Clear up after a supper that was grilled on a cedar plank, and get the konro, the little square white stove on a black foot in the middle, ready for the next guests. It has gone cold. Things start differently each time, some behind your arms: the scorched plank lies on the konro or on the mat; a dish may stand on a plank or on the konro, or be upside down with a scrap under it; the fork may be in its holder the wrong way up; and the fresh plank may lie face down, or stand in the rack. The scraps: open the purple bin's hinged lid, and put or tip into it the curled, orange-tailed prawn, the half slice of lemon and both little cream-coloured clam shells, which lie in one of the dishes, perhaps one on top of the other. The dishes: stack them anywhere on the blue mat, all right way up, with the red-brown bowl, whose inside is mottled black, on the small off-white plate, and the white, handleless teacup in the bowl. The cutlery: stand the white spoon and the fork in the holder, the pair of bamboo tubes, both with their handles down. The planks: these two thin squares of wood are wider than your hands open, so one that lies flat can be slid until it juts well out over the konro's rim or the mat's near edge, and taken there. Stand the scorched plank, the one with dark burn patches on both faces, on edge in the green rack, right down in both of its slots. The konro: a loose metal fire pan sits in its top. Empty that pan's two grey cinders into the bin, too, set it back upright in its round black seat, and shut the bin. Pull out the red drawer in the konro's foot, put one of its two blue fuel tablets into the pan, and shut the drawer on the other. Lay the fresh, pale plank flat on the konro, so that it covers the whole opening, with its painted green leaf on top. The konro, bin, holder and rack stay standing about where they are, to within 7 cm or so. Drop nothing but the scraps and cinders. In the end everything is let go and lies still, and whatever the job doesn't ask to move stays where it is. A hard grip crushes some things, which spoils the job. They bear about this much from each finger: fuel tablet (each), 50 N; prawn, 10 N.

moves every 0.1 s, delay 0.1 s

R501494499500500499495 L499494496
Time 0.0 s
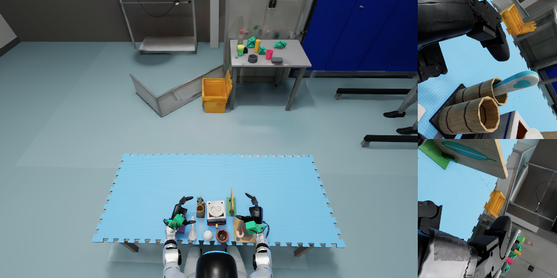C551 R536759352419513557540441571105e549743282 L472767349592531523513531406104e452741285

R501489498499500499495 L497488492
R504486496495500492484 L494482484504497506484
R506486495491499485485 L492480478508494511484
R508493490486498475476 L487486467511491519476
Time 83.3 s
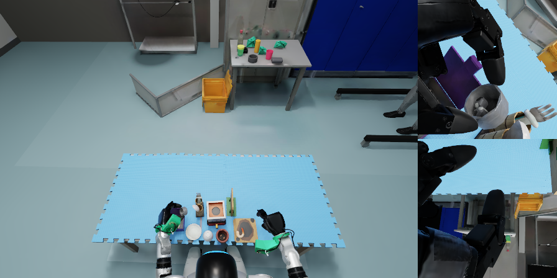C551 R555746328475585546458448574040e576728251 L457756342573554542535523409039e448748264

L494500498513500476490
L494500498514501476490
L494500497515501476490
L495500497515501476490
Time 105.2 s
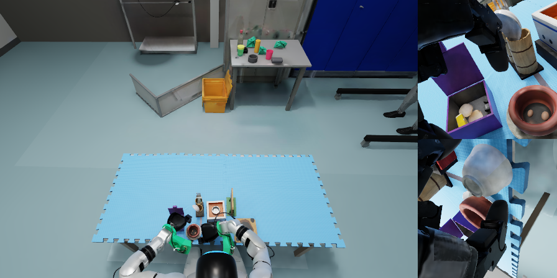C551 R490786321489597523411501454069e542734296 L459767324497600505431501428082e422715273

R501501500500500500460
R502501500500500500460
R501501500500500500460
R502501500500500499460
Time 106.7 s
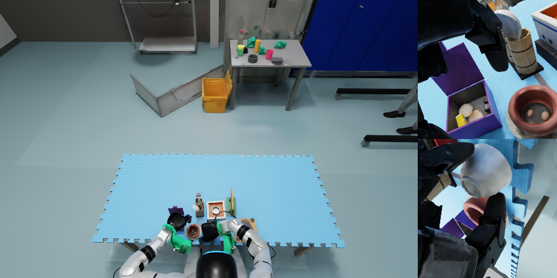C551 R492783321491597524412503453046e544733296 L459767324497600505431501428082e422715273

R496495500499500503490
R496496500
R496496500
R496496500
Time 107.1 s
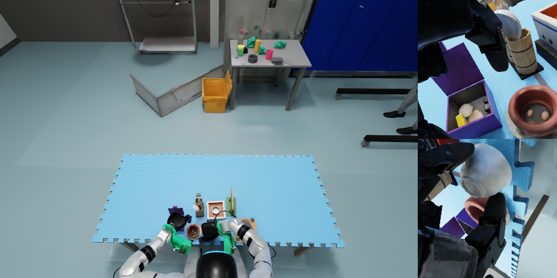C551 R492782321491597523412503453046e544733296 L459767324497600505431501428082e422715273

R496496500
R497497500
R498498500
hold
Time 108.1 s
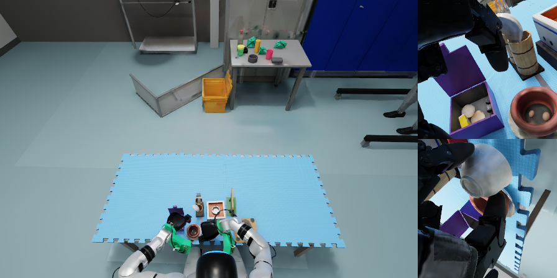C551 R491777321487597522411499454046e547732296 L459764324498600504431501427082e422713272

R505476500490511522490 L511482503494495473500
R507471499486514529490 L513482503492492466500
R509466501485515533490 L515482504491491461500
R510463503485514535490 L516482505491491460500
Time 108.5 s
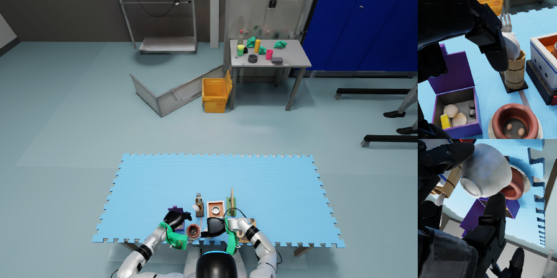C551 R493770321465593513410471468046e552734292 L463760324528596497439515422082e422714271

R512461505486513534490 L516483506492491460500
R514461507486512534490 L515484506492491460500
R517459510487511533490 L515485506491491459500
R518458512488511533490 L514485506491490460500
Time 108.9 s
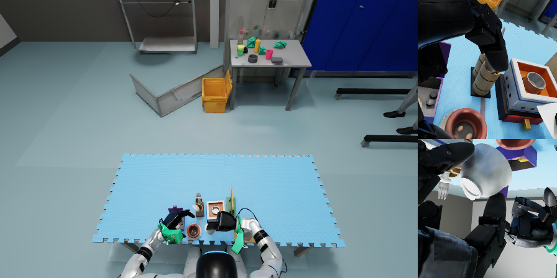C551 R497754324429570507430429492046e558735288 L470755325574567492463531412082e424722270

R519458514490509530490 L514485505491490460500
R519459515492508527490 L514486505491491460500
R516469512495506519490 L515486505491491460495
R512475508497504512490 L515487505491491461495
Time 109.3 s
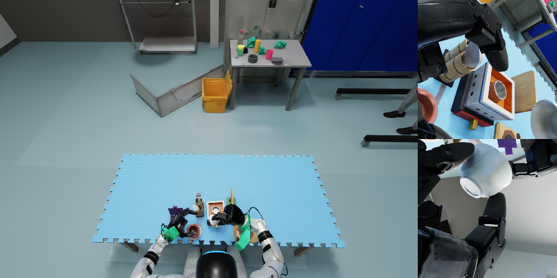C551 R503740329410543510457410506046e559735287 L477751326597523497490531406081e430732269

R507488504499502505490 L517487504491491462500
R504495502 L519487504491491462500
R502500500 L519488503492493466500
L519489503493494470500
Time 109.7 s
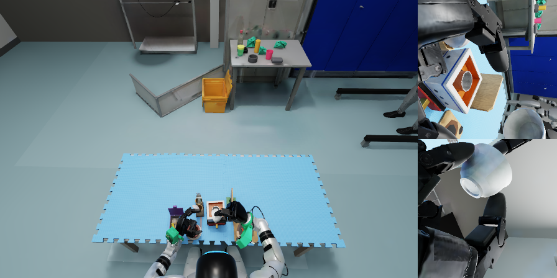C551 R504736330409539511462408507046e559735287 L484747328597477509513519403079e438741267

L517491502495496480500
R501502500 L517493500497498488500
L519492499499500495500
L524491498500502497500
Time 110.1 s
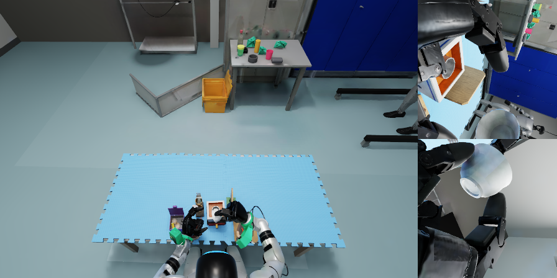C551 R504736330409539511462408507046e559735287 L487744330590460517523511403079e444745267

L520493497501503499500
L514496496501504500500
L510498495500503500500
L509498495501503500500
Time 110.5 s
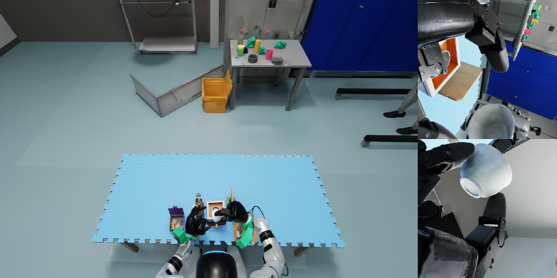C551 R504736330409539511461408507046e559735287 L490743331590460517523511403079e445746268

L509497495501503499500
L508498495501503499500
L506498496
L504498498
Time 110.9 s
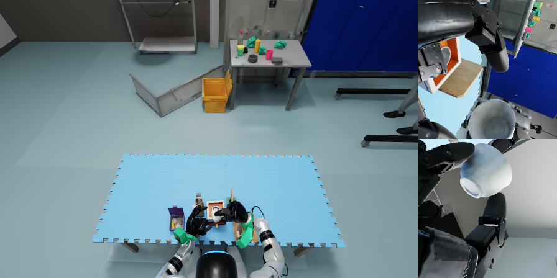C551 R504736330409539511461408507046e559735287 L492742330590460516522511403079e445746268

L503499499
hold
hold
hold
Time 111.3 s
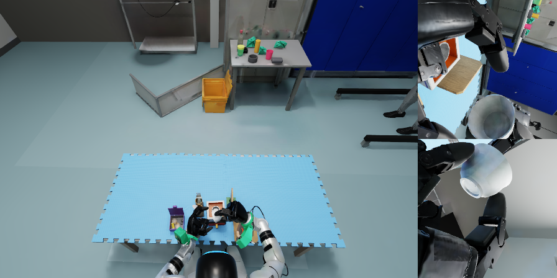C551 R504736330409539511461408507046e559735287 L493742329590459514521512403079e445746268

hold
L506497500499500501500
L512494500497501501500
L517491501
L518492502
L515494502
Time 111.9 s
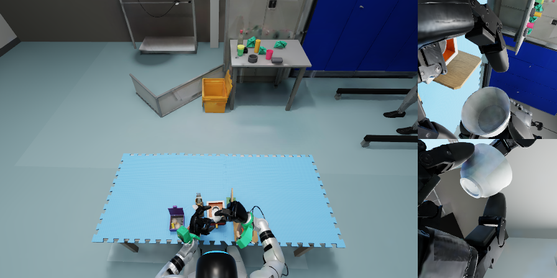C551 R504737330409539511461408507046e559735287 L497739330590460515520510403079e446746269

L513495501
L508497500
L504499500
L501500500500500500460
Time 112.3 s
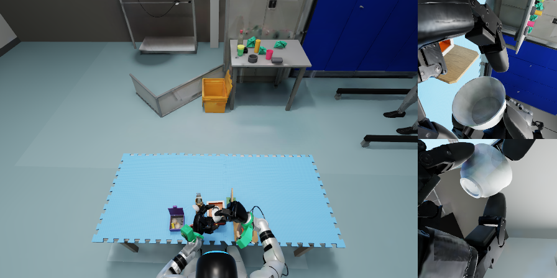C551 R504737330409539511461408507046e559735287 L500738330591461515520510403079e448746270

L501500500500500500460
L501500500500500500460
L500500501500499500460
L499500501500499500460
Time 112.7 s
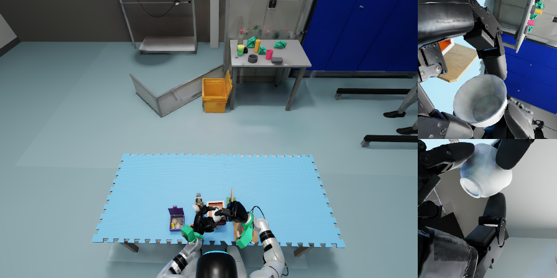C551 R504737330409539512461408507046e559735287 L501738330591461514519510402053e448746270

L499500501500499500460
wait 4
R500500499500500500528
R500500499500500500528
R500500499500500500524
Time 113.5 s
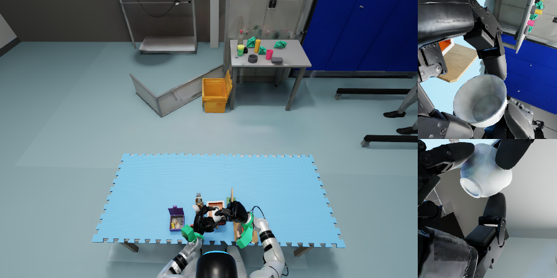C551 R504737329409540511461408507052e559735287 L500738331591461516521510403053e448746270

R500499502500501501515 L501500498
R501499502500501501511 L501500498
R501499502500501501508
R501499501500500500506
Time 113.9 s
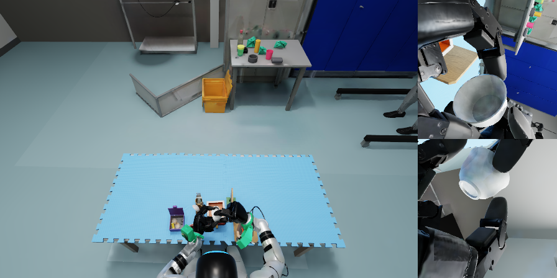C551 R504737329409539511462408507062e560735286 L500738330591460515521510403053e448746270

R500499501500500500505
R500499501500500500505
R500499501500500500505
R510495499500500500505
R520491498500500500505
R527489497500500501505
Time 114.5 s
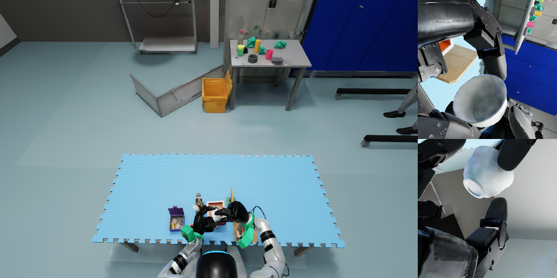C551 R508736330409541512460409508063e561734286 L500738330591460515521510403053e448746270

R529491496500500501505
R530502498497505496500 L498504499501502505490
R530511500494509491500 L495508498503503510490
R529522503492514484494 L496512494506506520490
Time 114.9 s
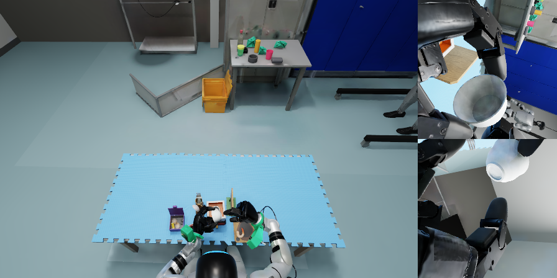C551 R518737329413546514455412513063e567731282 L499739330593465513518512402053e445745271

R529528506490517480494 L499513491509509528490
R528533509490519478484 L501513491510511533490
R527535510490520478485 L502512491511511535490
R526538510490520477478 L499513493510510536490
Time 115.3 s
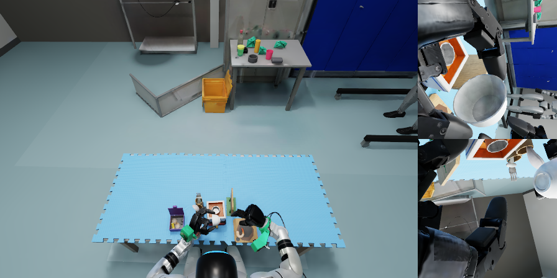C551 R528749330432570523439429534052e572729275 L499745326600502498497527404053e438739273

R527540510489519476484 L496514496511510536490
R527543510489519476477 L491515499510509535490
R528546509489519476484 L487516501510509535490
R525547507489517478478 L482517503510508535490
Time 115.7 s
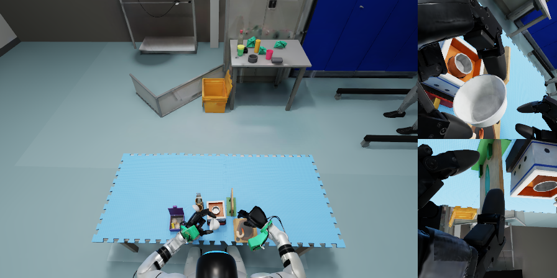C551 R536761333456586524433450555029e573730272 L497750324591541488473532409053e432732276

R523547506489515479485 L480517504511507535490
R520542504492511485483 L476518506511506534490
R517535503495507489489 L473517507511506534490
R512530501498503494500 L469518509511506534490
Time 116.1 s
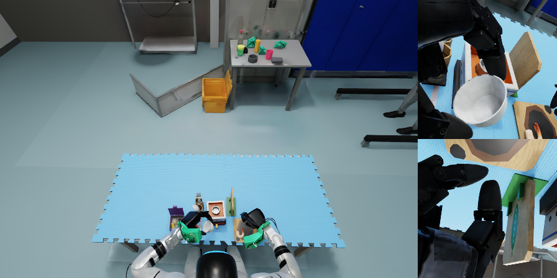C551 R542776335478596519434471570003e571733272 L490757323563576485449526418053e428725279

R508527500499501496500 L468518510511506533490
R506518499 L466519510512506532490
R504509498 L465520510512505532490
R502503498 L470518510511504528490
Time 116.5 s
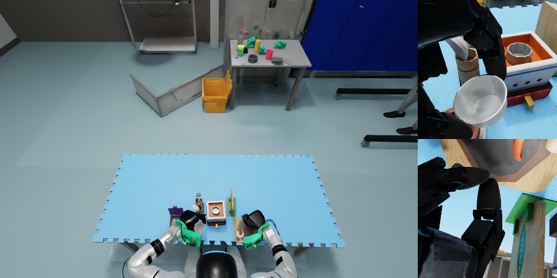C551 R544784336482597518435474572000e568735275 L478765324522597491431509428053e427720280

R501502498 L475516510510503523490
R501501498 L483513509508501515490
R501501498 L489510509506500509490
R501501498 L492504509504498504490
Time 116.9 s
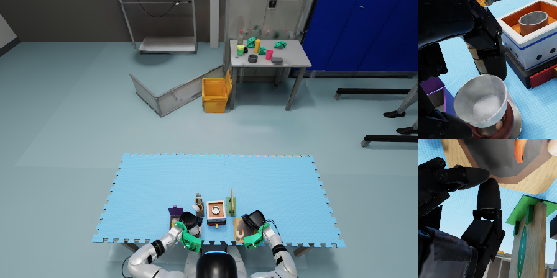C551 R544784336482597518435474571000e568735275 L473772324501600498426500433053e427719281

R501502499 L493500509503497502490
L495497509502497500490
L495497509502497500490
L495496508502497500490
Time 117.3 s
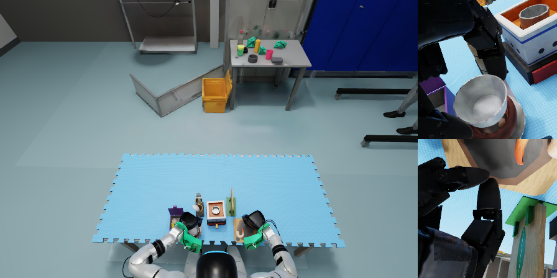C551 R544784336482597518434475571000e568735275 L472772324500600499426499433053e427720281

L496496508502497500490
L497496507502497500490
L497497506
L499497504
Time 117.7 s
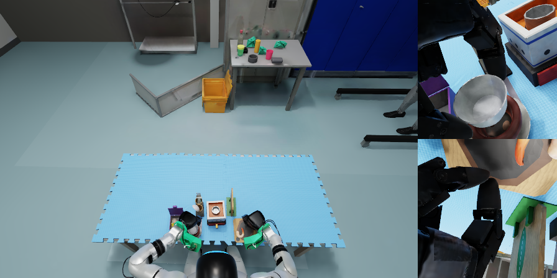C551 R545784336483597518434475571000e568735275 L472772326499600500427499432053e427720281

L500498502
hold
hold
hold
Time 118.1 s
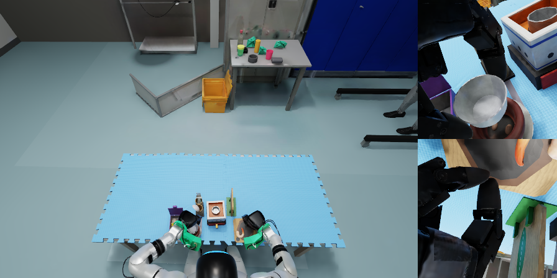C551 R544784336483597518434475571000e568735275 L471771326499600501428500431053e427720281

hold
L501503500500501496490
L501506500499501492490
L500514500499500494490
L500519499499500497490
L500519499
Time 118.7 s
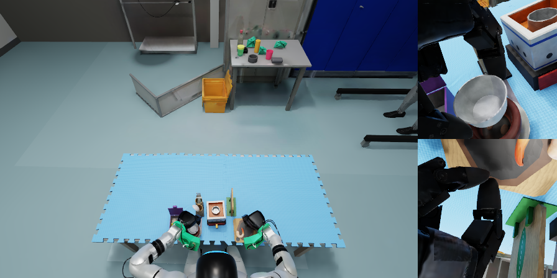C551 R544784336483597518434475571000e568735275 L472775327507600500428505431053e428721281

L498518498
L498512498
L499507497
L499505496
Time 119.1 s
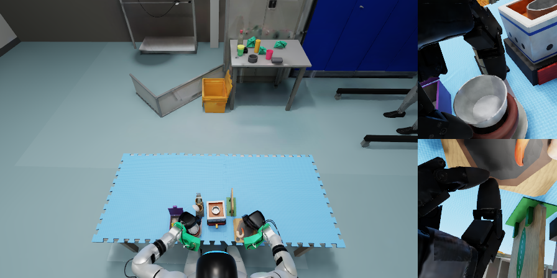C551 R544784336483597518434475571000e568735275 L472778327507600501428505431053e429724282

L500504496
L500504497
L500504497
L500503497
L500502498
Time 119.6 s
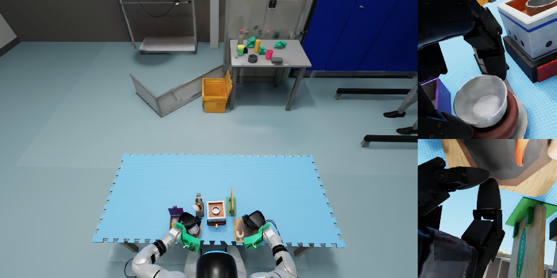C551 R544784336483597518434475571000e568735275 L472779326506600500427504431053e429724281

hold
hold
hold
L500500500500500500524
L500500500500500500524
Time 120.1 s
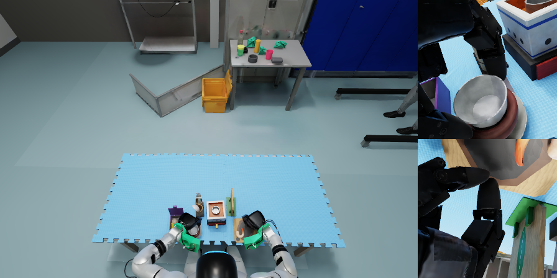C551 R544784336483597518434475571000e568735275 L472779326506600500427504431053e429724281

L500500500500500500520
L500500500500500500513
L500500500500500500509
L500500500500500500507
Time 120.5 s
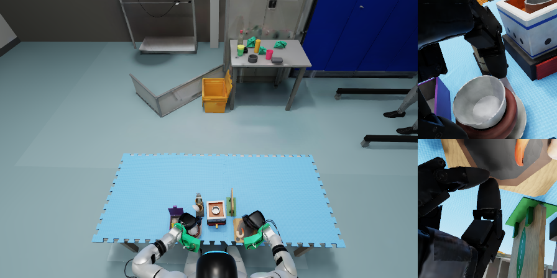C551 R544784336483597518434475571000e568735275 L472779326506600500427504432064e429724281

L500500500500500500506
L499500500500500500506
L500500500500500500505
R500506500 L499488500500500500505
R500512500 L498477500500500500505
R500515500 L494471500499498495505
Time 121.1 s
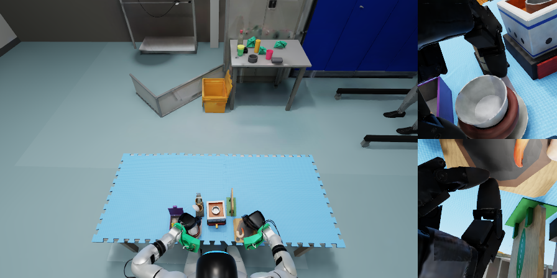C551 R544786336482597518435474571000e567735275 L471776326504600499427503432065e428722280

R501514499 L490471501498497491505
R501509499 L485478501498494491505
R501504499 L486485500498493493505
R496503490 L492491501499495496505
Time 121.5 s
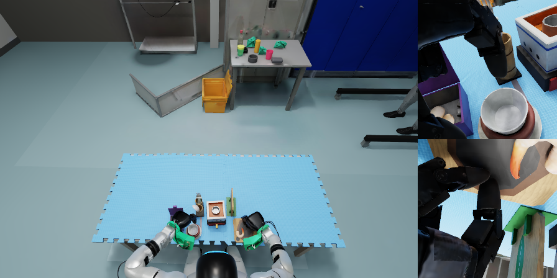C551 R544789336481596519435473571000e566736276 L465769326512599497432506427066e425717278

R491503482 L498494502500498497505
R485502474 L501496501500499498505
R483503471 L500497501500499499505
R483502472 L499498502500499499505
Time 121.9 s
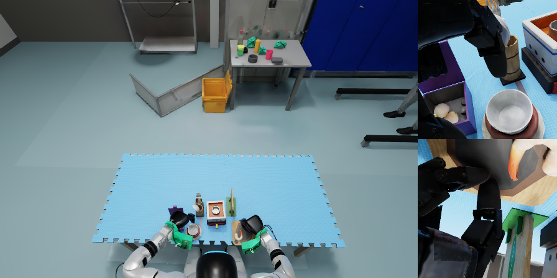C551 R540788330481596521435472571000e567737270 L465768326514599497433507426066e424716277

R485502475 L499498502500499499505
R491503483 L499498501500499500505
R496503490 L499499501500499500505
R499503495 L500499500500500500505
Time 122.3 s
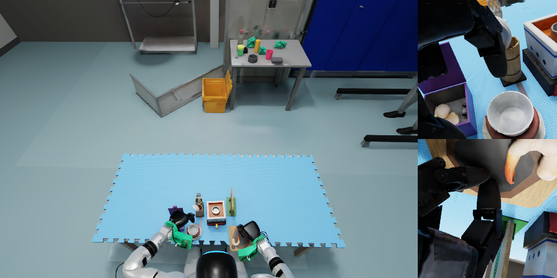C551 R537788324482596520435473571000e568738264 L465768326514599498434507426066e424716277

R499503495 L500500500500500500505
R499503495
R499503496
R499502497
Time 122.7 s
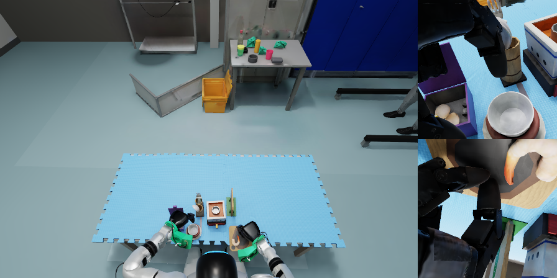C551 R536789324482596519435474571000e568738264 L465768326514599497434508426066e424716277

R499502497
R499502497
R500502498
R500502498
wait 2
R500491499 L503494499500500500496
R500481499 L506488499
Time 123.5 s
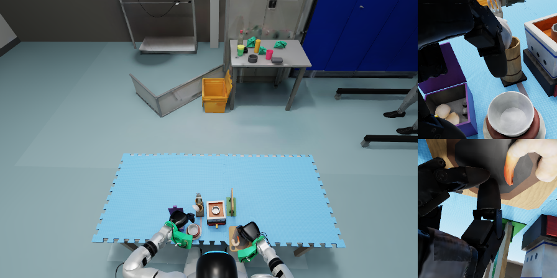C551 R536789323483597518434475571000e568738263 L465768326514599497434507425066e424716277

R505467500499503502500 L518486496501506500500
R509455507501507504500 L528487495502511501500
R521452507499514508500 L541492493502517503500
R531455506497520511500 L550498490503521504500
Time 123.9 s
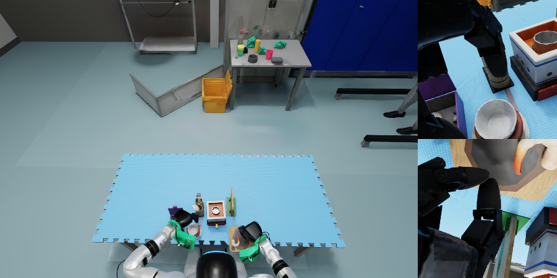C551 R540779320482598513438479575000e572734259 L474763325513599497426508433066e426717280

R537460507496522512500 L554505487503523505494
R536462508497521511500 L553508487503523506494
R528468508499515508500 L552511488503523506493
R521473508501510506500 L551513489503523507495
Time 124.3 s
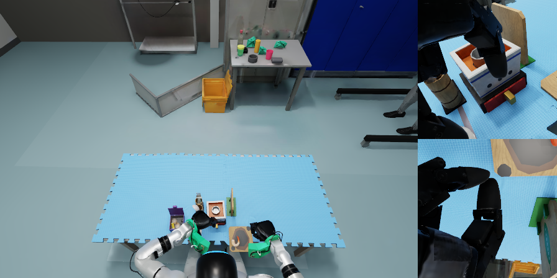C551 R552769319474596509460481590000e576729254 L495765320509600497410507457061e435723289

R512481508502505503500 L550516489503522507494
R507487507503503502500 L551517488503522507500
R503491506503502501500 L546520489503520506500
R503492506503502500500 L542522491503519506500
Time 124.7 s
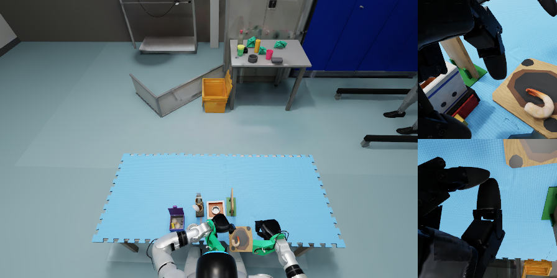C551 R554767320472596509464481591000e577727253 L514770316502600498401502483056e449728297

R503492506503502500500 L532521494502513504500
R503492506503501500500 L524520496502509503500
R502494505 L514519499502504502500
R501496503 L510518499502503501500
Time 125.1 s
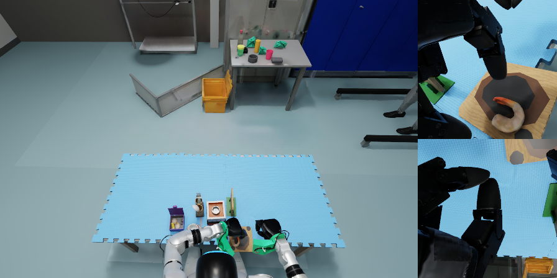C551 R554766321472595511465479591000e577727253 L524777314499600499400499495056e461730299

R501497503 L505512500
R501498502 L503506498
L502501497
L503500496
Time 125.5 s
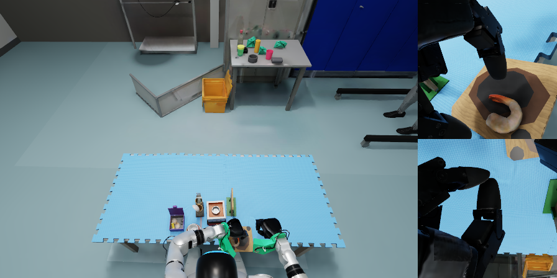C551 R555765321472595512465478591000e577726253 L524780315498600500400498494056e463731299

L504500496
L504500496
L502500497
hold
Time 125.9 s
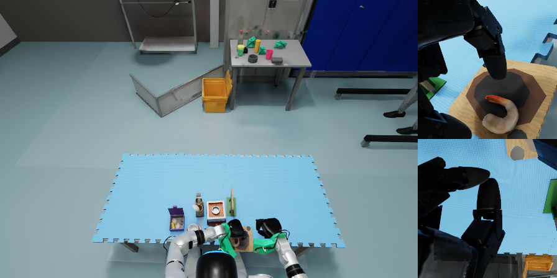C551 R555765321472595512465478591000e577726253 L525780314498600500400498496056e464731299

hold
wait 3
L503504497
L504510493500502500500
L503517495
